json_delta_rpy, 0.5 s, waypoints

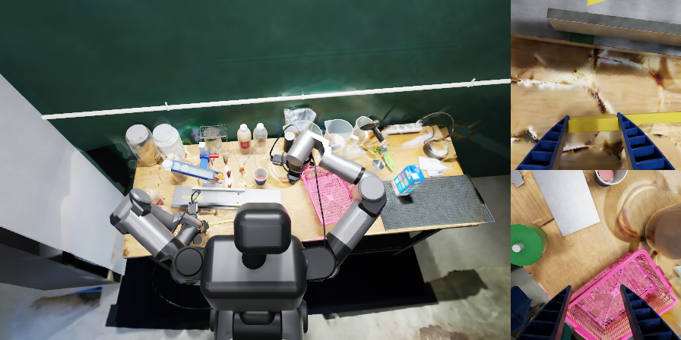R 404 -182 288, 14 1 -99, 91 -39 13, 55. L 283 288 26, 43 7 -90, 15 -99 0, 55. Camera -181 -18 1344, 51 1 -86, -1 -100 -2

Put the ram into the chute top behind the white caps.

{"right": {"position": {"x": 0.2, "y": -0.2, "z": 0.2}, "rotation": {"roll": 0.0, "pitch": 0.0, "yaw": 0.1}, "grip": 0.55}, "left": {"position": {"x": 57.4, "y": 15.3, "z": 112.2}, "rotation": {"roll": -0.2, "pitch": -0.3, "yaw": -0.1}, "grip": 0.38}}
